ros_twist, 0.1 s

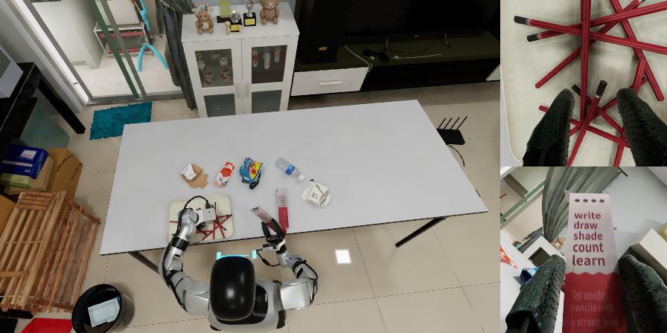R 306 -100 115, 77 40 51, -6 -74 67, 42. L 341 189 71, 30 -15 -94, -95 -17 -27, 34. Camera -101 -13 1185, 54 -2 -84, -3 -100 0

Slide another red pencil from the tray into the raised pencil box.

right_twist: {linear: {x: 0.000, y: 0.000, z: 0.000}, angular: {x: 0.00, y: 0.00, z: 0.00}}
right_gripper: {position: 0.000}
left_twist: {linear: {x: 0.056, y: -0.007, z: -0.061}, angular: {x: -0.22, y: -0.12, z: -0.22}}
left_gripper: {position: 0.017}
